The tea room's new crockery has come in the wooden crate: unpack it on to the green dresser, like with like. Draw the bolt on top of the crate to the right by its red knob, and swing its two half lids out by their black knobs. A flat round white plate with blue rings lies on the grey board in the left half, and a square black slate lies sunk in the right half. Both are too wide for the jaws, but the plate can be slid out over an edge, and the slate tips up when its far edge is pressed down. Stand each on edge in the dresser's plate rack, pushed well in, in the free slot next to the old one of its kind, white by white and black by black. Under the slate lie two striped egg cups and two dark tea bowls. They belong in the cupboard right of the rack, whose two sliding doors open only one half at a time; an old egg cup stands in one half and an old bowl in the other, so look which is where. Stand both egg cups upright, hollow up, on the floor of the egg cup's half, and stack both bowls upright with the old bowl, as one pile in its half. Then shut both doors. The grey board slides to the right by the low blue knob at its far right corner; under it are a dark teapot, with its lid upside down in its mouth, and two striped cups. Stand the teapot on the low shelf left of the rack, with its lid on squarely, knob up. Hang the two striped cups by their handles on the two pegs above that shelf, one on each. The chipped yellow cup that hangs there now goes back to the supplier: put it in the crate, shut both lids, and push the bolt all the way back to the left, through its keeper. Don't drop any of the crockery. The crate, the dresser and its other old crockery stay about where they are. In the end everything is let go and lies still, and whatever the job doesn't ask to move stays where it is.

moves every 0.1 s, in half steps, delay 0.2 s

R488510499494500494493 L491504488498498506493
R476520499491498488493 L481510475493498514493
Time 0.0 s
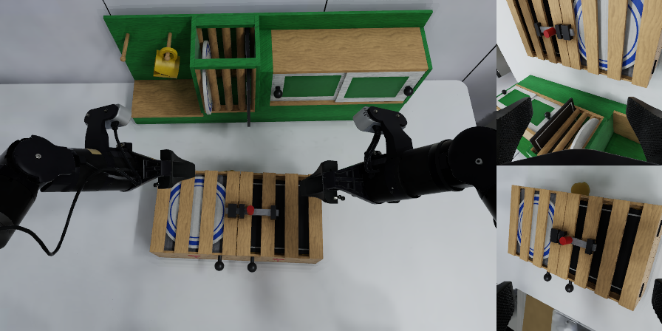C570 R530642292446583510584553514100 L467651299559577524419557514100

R458534502485500477484 L460518446489494528481
R446540504485502469487 L447520424486494537484
R434550505488506461478 L431526397486492551470
R428558505490508455483 L417532380485492563477
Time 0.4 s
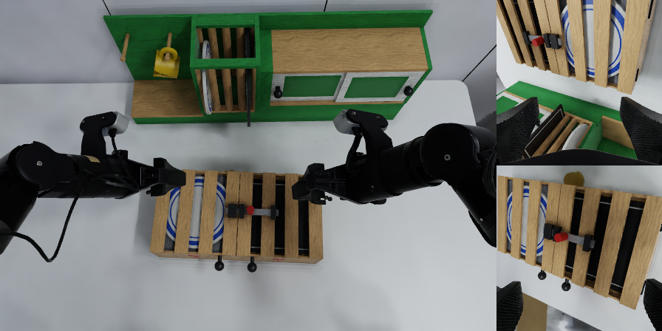C570 R524648291455589503589544511082 L462654293548585522412547509079

R424562507498514454476 L419532382489494564473
R422562504504516454483 L423530394495496560483
R428556507512518459480 L440520421500498544486
R436550509518520465487 L455514442502500534493
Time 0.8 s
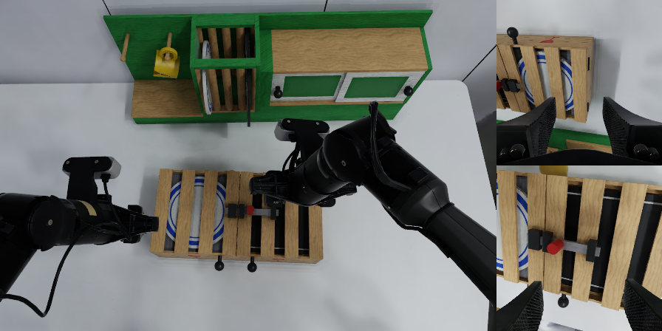C570 R511660291480598500598520505050 L449659274516597516401515504042

R450536510519518473487 L473506469503500518500
R460526508517516479492 L487500483502500508500
R478510509513510489500 L494496492
R490498508508504494500 L498496494
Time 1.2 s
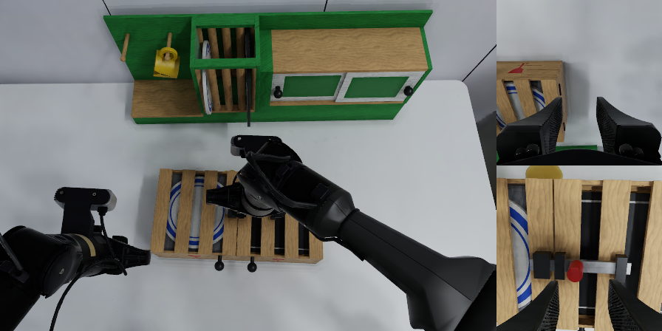C570 R501669291498600510600502497031 L444661268502599517400502504035

R498492508 L498496494
R498490506 L498496494
R498490504 L500498496
R498492504
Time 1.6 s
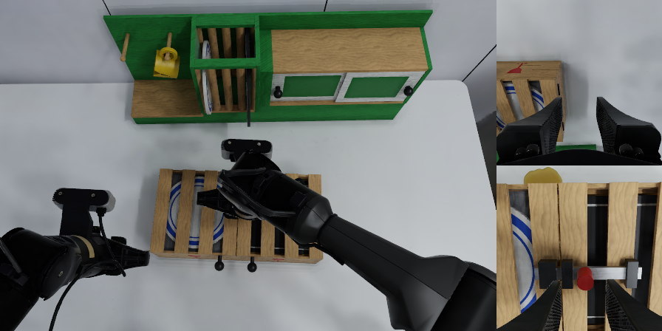C570 R500669291501599512600500496031 L444661267503598517400502505035

R498492504
R500494502
hold
hold
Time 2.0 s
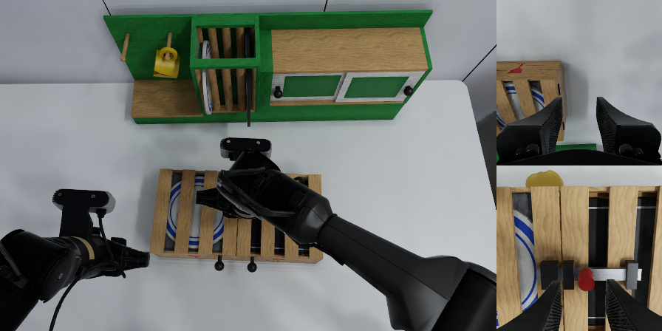C570 R500669292501599513600500496031 L444661267502598517400502505035

hold
R500514500
R500528500
R502542500
R504552500
R512542501
R518526501
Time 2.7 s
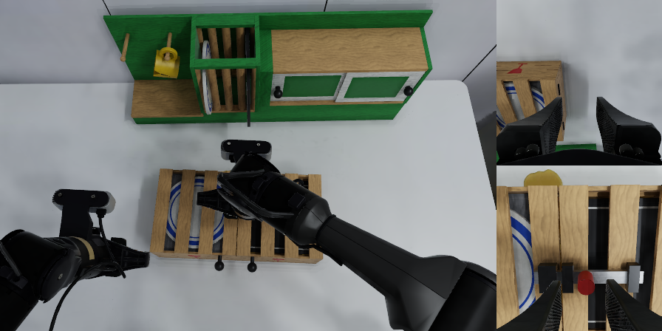C570 R500672292501599513600499496031 L444661267502598517400502505035

R530516501
R538508502
R544502504
R544500504
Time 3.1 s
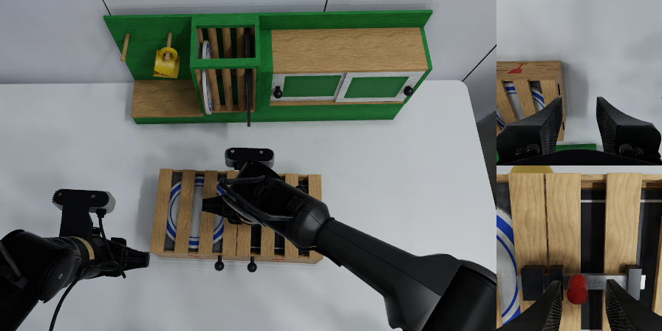C570 R503676291502599512600498496031 L444661267502598517400502505035

R542500504
R538500504
R526500503
R516500503
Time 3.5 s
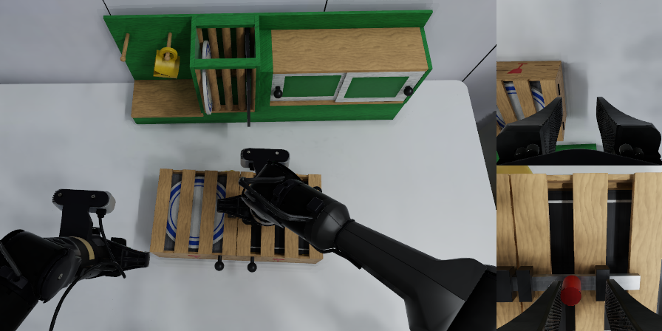C570 R509676290502599513600499496031 L444661267502598517400502505035

R510500504
R508500504
R502488502
R496476500
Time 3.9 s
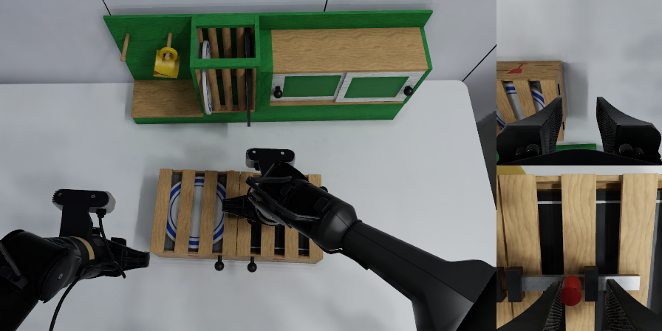C570 R510676291501599513600499496031 L444661267502598517400502505035

R490466498
R484458497
R486468497
R488480495
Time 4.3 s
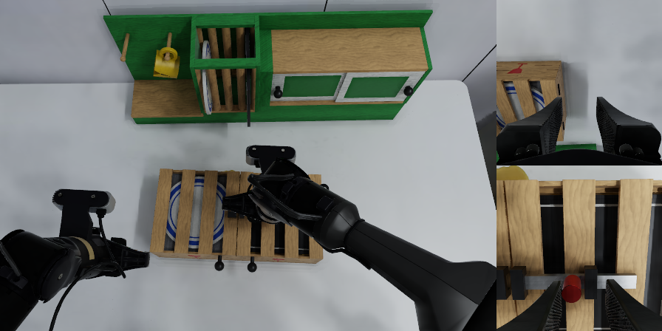C570 R510672291502599513600499495031 L444661267502598517400502505035

R490490494
R492492496
R492494496
R496496498
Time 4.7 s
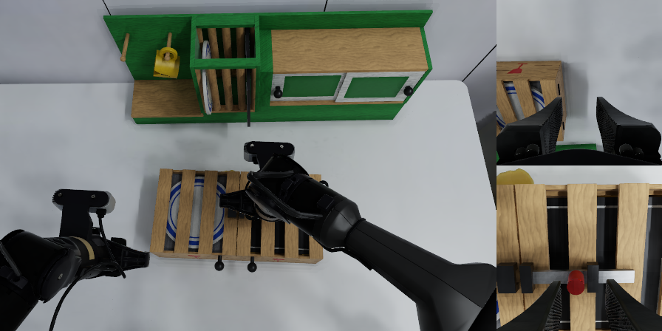C570 R509670291502599513600499496031 L444661267502598517400502505035

R496498498
hold
hold
hold
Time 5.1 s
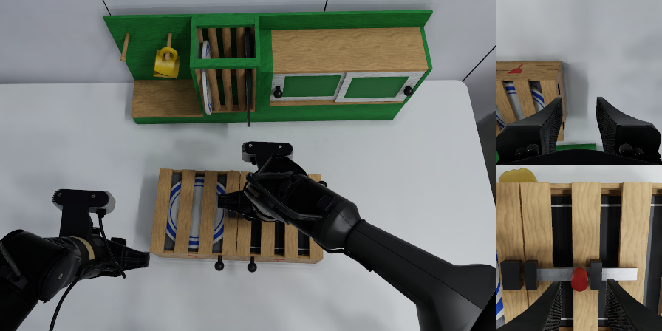C570 R508670291501599513600500496031 L444661267502598517400502505035

hold
R497502486498500498500
R491504470
R481508429500502498500
R477514395
R474528373502502498500
R470538370506500500500
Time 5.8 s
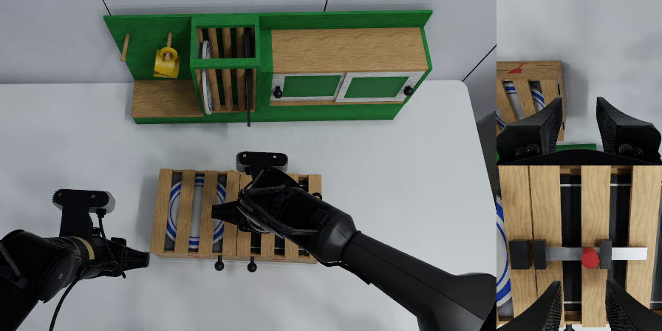C570 R505670281502599512600499496031 L444661267502598517400502505035

R480560423506500502500
R491578474
R500574508
R505568514
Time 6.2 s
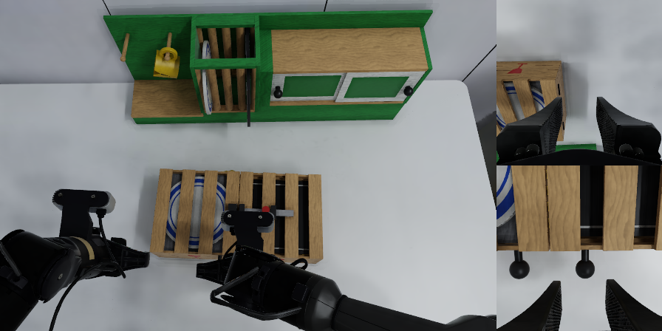C570 R500676264500599514600501495031 L444661267502598517400502505035

R508546510
R510528508
R508518506
R508516506
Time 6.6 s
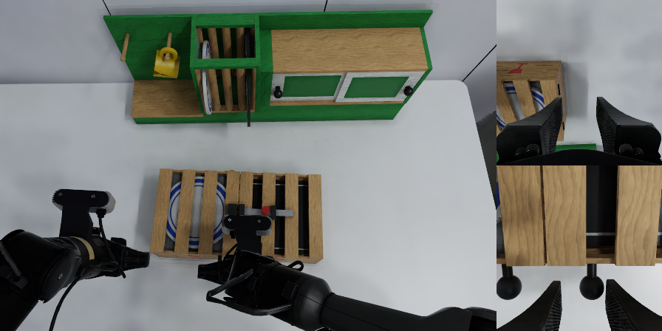C570 R500683265500599515600501496031 L444661267502598517400502505035

R510516504500498496495
R510516504500498496481
R508514504500498498484
R500508502500498500493
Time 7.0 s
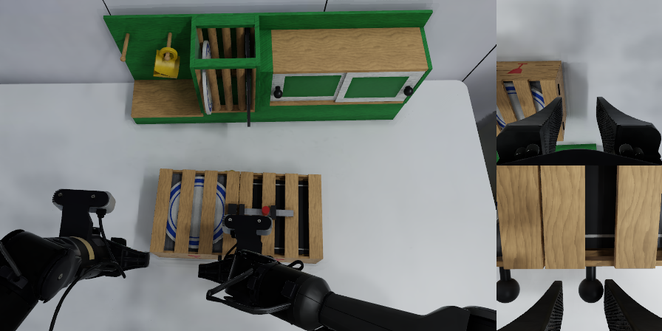C570 R501684266501599515600499496020 L444661267502598517400502505035

R496506502502500500495
R496506502502500500495
R496506502500498502495
R498506504500498500505
R496506502
R498492502
R500480502
R510446500 L514504497
R520412501 L528508495498502502500
R542380500 L556516493496504502500
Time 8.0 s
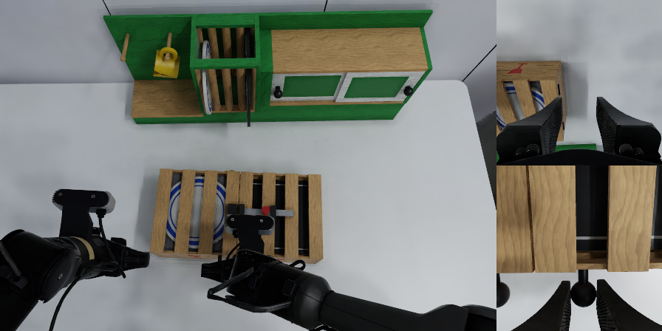C570 R502684266502599515600499495018 L445661267502598517400502505035

R564366499 L576524491496506502500
R592376498 L608530493496504502500
R610390497 L632532496
R628416496 L648536499
